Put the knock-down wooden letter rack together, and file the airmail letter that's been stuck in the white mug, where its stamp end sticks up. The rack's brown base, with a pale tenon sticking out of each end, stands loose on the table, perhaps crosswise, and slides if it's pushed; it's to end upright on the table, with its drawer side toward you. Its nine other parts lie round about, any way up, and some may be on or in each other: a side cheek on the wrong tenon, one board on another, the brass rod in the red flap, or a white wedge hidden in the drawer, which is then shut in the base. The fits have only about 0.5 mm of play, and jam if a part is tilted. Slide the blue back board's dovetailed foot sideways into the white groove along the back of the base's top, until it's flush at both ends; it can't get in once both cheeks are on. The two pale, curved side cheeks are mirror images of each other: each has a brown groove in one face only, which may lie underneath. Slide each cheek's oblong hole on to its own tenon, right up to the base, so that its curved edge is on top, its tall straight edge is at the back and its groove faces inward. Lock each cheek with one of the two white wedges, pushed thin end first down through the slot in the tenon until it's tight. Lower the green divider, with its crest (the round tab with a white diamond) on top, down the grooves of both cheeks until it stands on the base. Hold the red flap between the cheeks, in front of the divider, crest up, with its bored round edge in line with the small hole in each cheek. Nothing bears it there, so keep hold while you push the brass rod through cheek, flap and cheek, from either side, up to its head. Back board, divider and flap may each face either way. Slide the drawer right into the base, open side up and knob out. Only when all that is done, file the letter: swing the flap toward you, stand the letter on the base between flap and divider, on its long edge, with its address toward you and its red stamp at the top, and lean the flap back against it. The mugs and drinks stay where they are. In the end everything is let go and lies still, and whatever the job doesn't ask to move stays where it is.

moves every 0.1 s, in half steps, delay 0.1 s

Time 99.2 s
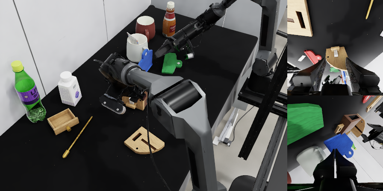C546 R518677479418543461504437422000 L494678420517590540413495550056

R520554523503508483500 L488490502511494492500
R520554521501508484500 L487490508512494496500
R520554521501510484500 L486490510510494498500
R520554521501510484500 L484488513511494502500
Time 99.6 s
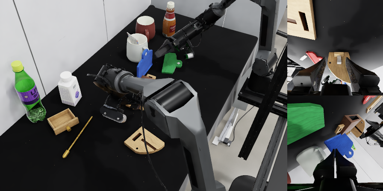C546 R519678479419543461504437422000 L495684419525588540412504547056

R517546519504508485500 L483482517511496504500
R514536514502506488500 L483480517513496506500
R510522509503504491500 L481478517513496508500
R505510503 L481476519512496510500
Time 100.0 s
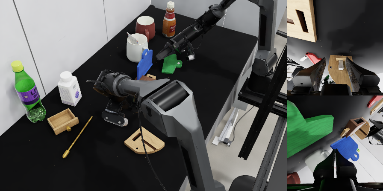C546 R521683482420548464498438421000 L497688419528587539412507546056

R502504500 L481474521512498510500
L483472521512498510500
L483468521512498510500
L483464521512498510500
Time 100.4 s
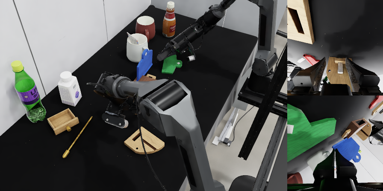C546 R521684482420549465497439421000 L496690420527588540411507546056

L483462519512498510500
L483460519512498510500
L481460519514500510500
L481458519514500512500
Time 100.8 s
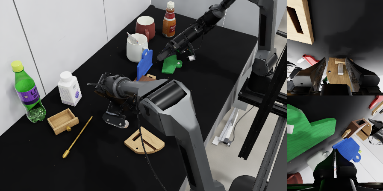C546 R521684482420549465497439421000 L497690420528587540411508546056

L483462517512498510500
L484466513510498509500
L489478508505498505500
L494488503
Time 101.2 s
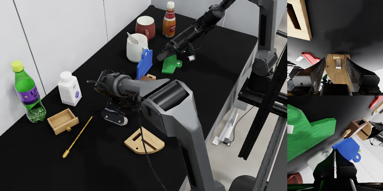C546 R521684482420549465497438421000 L495686422524587544411502546056

L498496500
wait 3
L497510505500500502500
L496518511500498502500
L497518509
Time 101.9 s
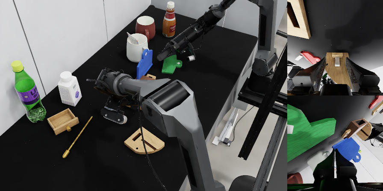C546 R521684482420549465497438421000 L494686423523586545411500545056

L502524510
L506526509
L508528511
L508528511
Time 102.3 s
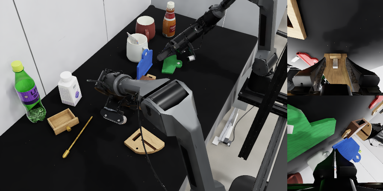C546 R521684482420549465497438421000 L494688424522587545410500544056

L510526511
L508524509
L510522509
L507518507500502500489
